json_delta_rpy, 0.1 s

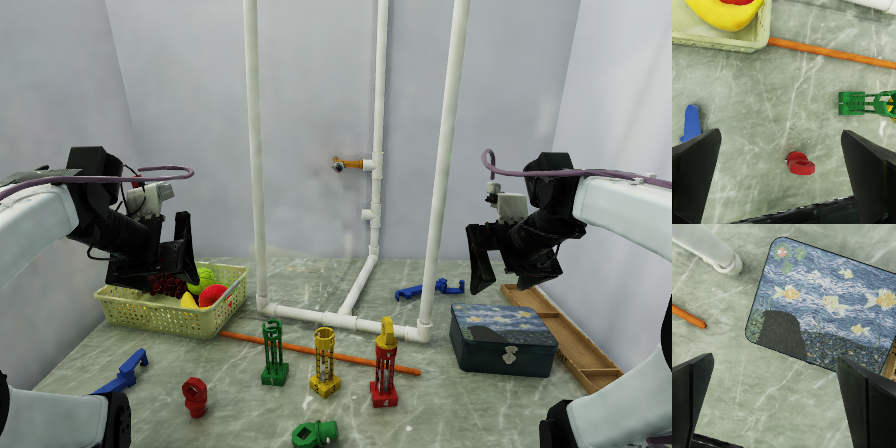R 272 -285 191, 64 20 -74, 25 -97 -5, 89. L 226 290 213, 72 -22 -66, -10 -97 21, 89. Camera -321 -11 520, 94 3 -35, 3 -100 0

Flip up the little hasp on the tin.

{"right": {"grip": 0.55}}
